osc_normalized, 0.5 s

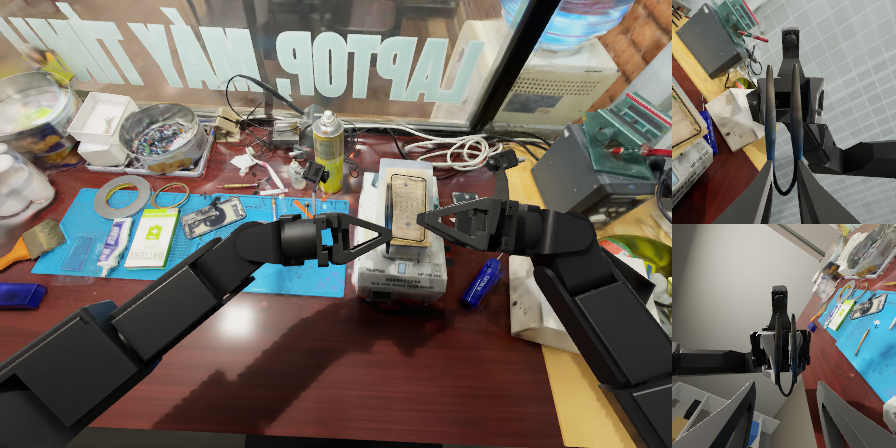R 428 -103 275, 12 99 2, 49 -4 -87, 47. L 410 -38 263, 8 -100 -1, -51 -5 86, 17. Base. Camera 218 24 630, 49 0 -87, 1 -100 0

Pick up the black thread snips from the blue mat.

[0.018, 0.109, -0.019, 0.036, 0.017, 0.009, 0.04, 0.014, -0.089, 0.006, -0.077, 0.031, 0.023, 1.00, 0.000, 0.000, 0.000]
